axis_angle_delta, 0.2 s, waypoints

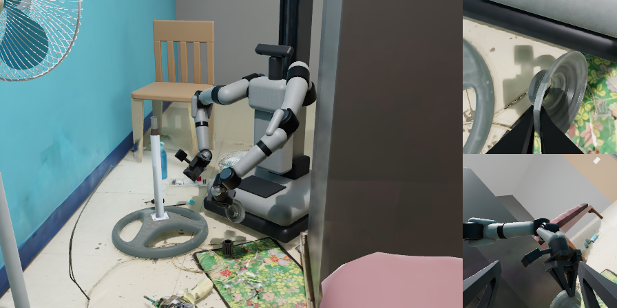R 285 -177 302, 58 68 44, 72 -18 -68, 72. L 338 35 199, -55 -19 -81, -32 95 0, 5. Camera 1560 1132 1021, -71 -62 -34, -66 75 0

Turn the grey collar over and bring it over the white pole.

right position: 0.0 0.0 0.0; gripper: 7.2
left position: 0.2 -3.0 2.6; rotation: -0.91 0.32 0.25 9.8; gripper: 0.0
